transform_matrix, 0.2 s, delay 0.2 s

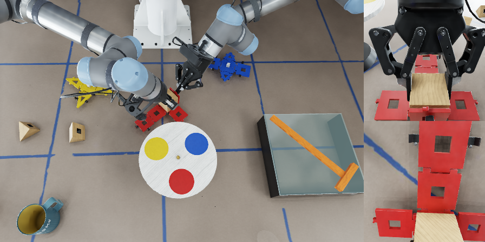R 419 15 71, -28 31 -91, -74 -67 0, 53. L 388 54 73, 45 -55 -71, -77 -64 0, 0. Camera 846 8 819, -41 7 -91, 5 100 5
right matrix: 0.612 -0.739 -0.282 0.419 -0.669 -0.674 0.314 0.015 -0.422 -0.004 -0.907 0.071; gripper: 0.053
left matrix: 0.451 -0.771 0.450 0.388 -0.544 -0.637 -0.546 0.054 0.708 0.002 -0.706 0.073; gripper: 0.000

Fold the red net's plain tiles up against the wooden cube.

right gripper: 0.013
left matrix: 0.450 -0.771 0.451 0.390 -0.545 -0.637 -0.546 0.053 0.708 0.000 -0.706 0.074
